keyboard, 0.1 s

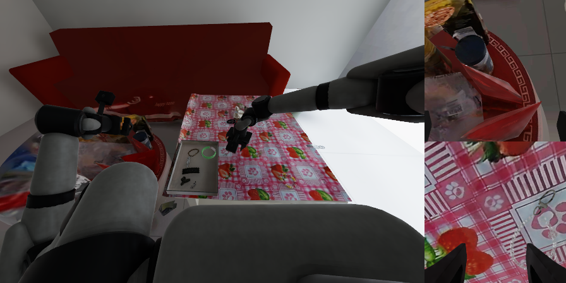R 119 466 412, 1 100 -1, -89 1 46, 43. L -384 324 412, -11 65 75, 98 19 -2, 89. Base. Camera 544, 0 72 70, 100 0 0

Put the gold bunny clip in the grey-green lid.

R> d27 r1 w7 i1 e3
